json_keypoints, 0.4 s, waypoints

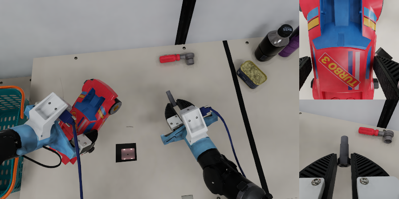R 354 -138 116, 87 26 -43, 30 -95 4, 20. L 322 136 174, 38 -42 -82, -74 -68 1, 94. Camera 169 -44 723, 33 -3 -94, -11 -99 -1
{"right": {"points": [249.8, -168.8, 167.0, 347.8, -118.7, 115.1, 359.9, -157.1, 116.5]}, "left": {"points": [276.0, 186.9, 272.8, 279.8, 97.5, 174.7, 363.6, 174.6, 173.7]}}

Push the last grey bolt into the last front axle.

{"right": {"points": [193.2, -117.5, 185.2, 270.2, -29.7, 154.6, 288.0, -49.3, 154.6]}, "left": {"points": [275.9, 186.9, 272.8, 294.6, 111.2, 174.5, 348.5, 160.8, 173.9]}}
